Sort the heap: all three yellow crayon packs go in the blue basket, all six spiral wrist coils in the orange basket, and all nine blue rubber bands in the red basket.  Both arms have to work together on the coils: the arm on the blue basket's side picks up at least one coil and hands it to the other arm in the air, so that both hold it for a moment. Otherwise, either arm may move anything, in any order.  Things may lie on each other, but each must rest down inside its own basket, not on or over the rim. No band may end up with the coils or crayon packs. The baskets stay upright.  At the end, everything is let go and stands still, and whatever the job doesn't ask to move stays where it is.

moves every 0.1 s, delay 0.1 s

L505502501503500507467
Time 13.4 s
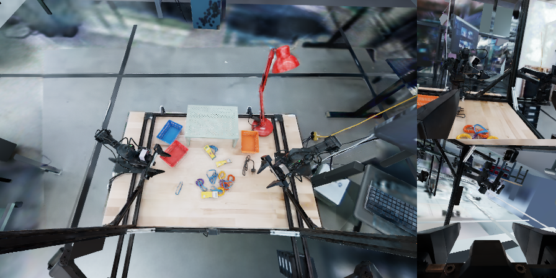C566 R564711288419502442556533424079 L448697307596479481478485404080

L510504502505500514467
L515507502508501522478
L519510502509502527495
L521510503510502530500
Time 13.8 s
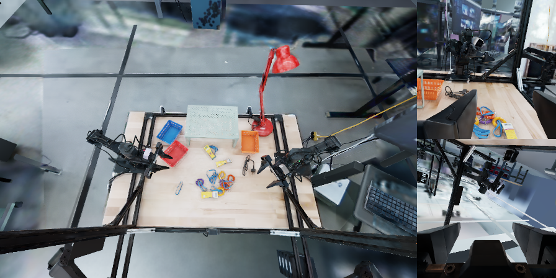C566 R564711288419502442556533424079 L453698308598508480481489402047

L521510503510502531500
L520511503511502531500
L520510503511501531500
L519510503510501530500
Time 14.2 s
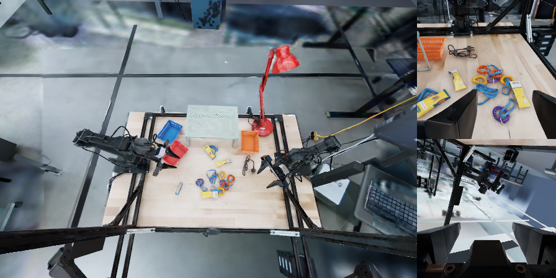C566 R564711288419502442556533424079 L460701309587546482482494402047

L518510504510501529500
L513508504508501522500
L510506502506501517500
L505504501503500509500
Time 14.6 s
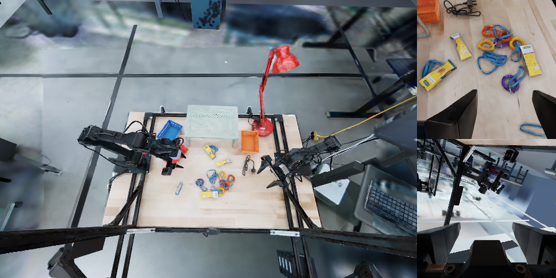C566 R564711288419502442556533424079 L467705310564576488482500402047

L502502500501500503500
hold
hold
hold
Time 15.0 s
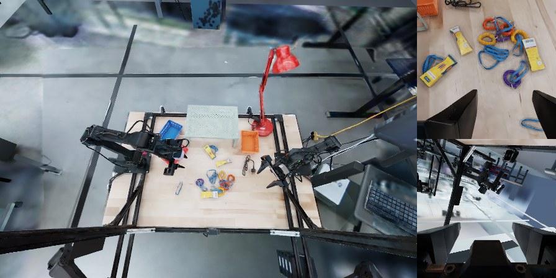C566 R564711288419502442556533424079 L468706310561579489482501402047

hold
L495513494499493506473
L490525488497486512473
L485537480495478518483
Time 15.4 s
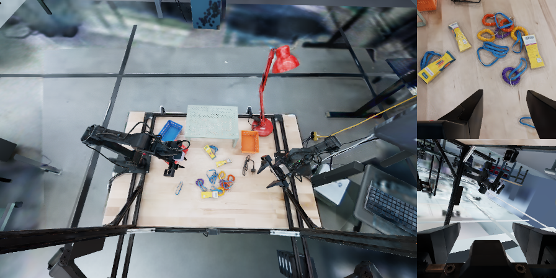C566 R564711288419502442556533424079 L467711308555583493490499400022

L482543476494474522500
L480547473494472524500
L480547474495472523500
L480546473495473523500
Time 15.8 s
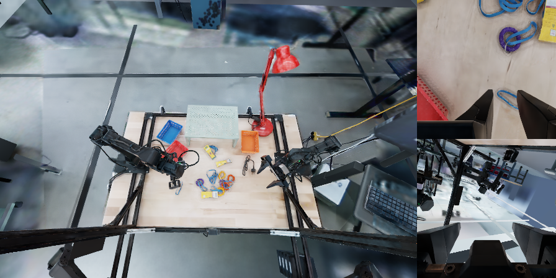C566 R564711288419502442556533424079 L460726299531595502524494403020

L481545473494473522500
L485536478495478518500
L488527483497484514500
L495513492498492507500
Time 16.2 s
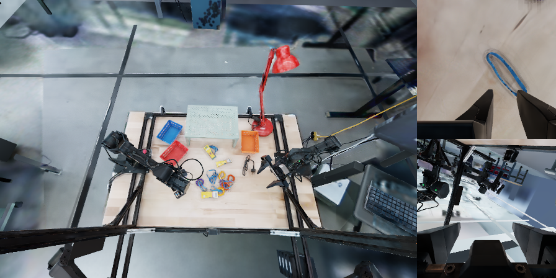C566 R564711288419502442556533424079 L454742290504600502556500417020

L499504498499497502500
L500500499
hold
hold
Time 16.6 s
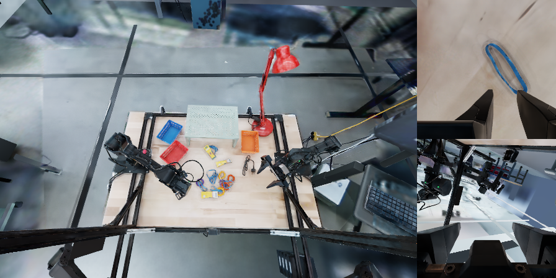C566 R564711288419502442556533424079 L453745289500600501559501419020

hold
hold
L500501500500494500494
L500503500500489500494
L500505500500486500500
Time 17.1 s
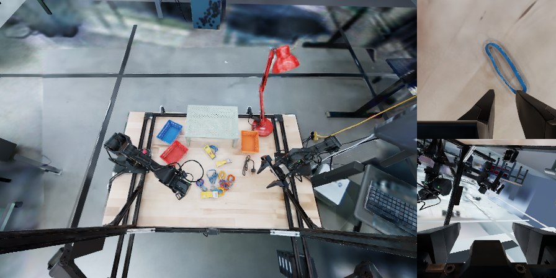C566 R564711288419502442556533424079 L453745289500600501565501424015

L499505500500488500500
L499505500500488500500
L499505500501487501500
L500505501501487501500
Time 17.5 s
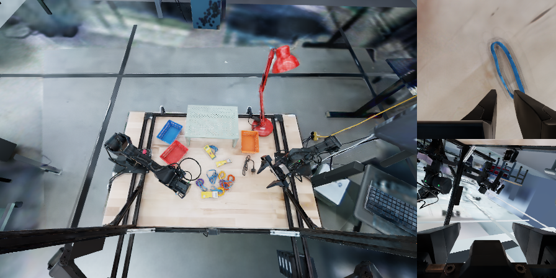C566 R564711288419502442556533424079 L452747289500600501577501436014

L500504500500487500500
L499505500500486500500
L499505500500490500500
L499504500500494500500
